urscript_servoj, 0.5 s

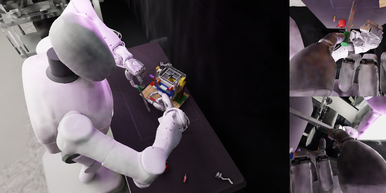R joints 73 -42 -3 78 -59 23 32, 379 -11 167, -64 72 -26, -76 -57 30, 18, tips -48 -80 194, -45 -104 193, -27 -77 96, -7 -80 91, 11 -88 81. L joints 118 -52 -56 114 -91 -44 15, 345 50 203, 1 -64 -77, 67 -56 48, 14, tips -45 84 190, -45 106 191, -27 77 97, -6 80 92, 12 87 83. Camera 120 -559 1063, 22 52 -83, 92 -40 -1
servoj([1.2828, -0.7306, -0.0585, 1.3587, -1.0268, 0.4051, 0.5592]) # right
rq_move(207) # right
set_thumb([-0.048, -0.080, 0.194]) # right
set_index([-0.045, -0.104, 0.193]) # right
set_middle([-0.027, -0.077, 0.096]) # right
set_ring([-0.007, -0.080, 0.091]) # right
set_little([0.011, -0.088, 0.081]) # right
servoj([2.0559, -0.9001, -0.9739, 1.9810, -1.5893, -0.7630, 0.2682]) # left
rq_move(220) # left
set_thumb([-0.045, 0.084, 0.190]) # left
set_index([-0.045, 0.106, 0.191]) # left
set_middle([-0.027, 0.077, 0.097]) # left
set_ring([-0.006, 0.080, 0.092]) # left
set_little([0.012, 0.087, 0.083]) # left

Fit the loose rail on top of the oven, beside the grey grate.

servoj([1.2832, -0.7557, -0.0396, 1.4113, -1.0791, 0.2874, 0.5534]) # right
rq_move(134) # right
set_thumb([-0.052, -0.072, 0.197]) # right
set_index([-0.048, -0.114, 0.196]) # right
set_middle([-0.027, -0.077, 0.097]) # right
servoj([2.0201, -0.9692, -0.9612, 1.9762, -1.3873, -0.7197, 0.3692]) # left
rq_move(255) # left
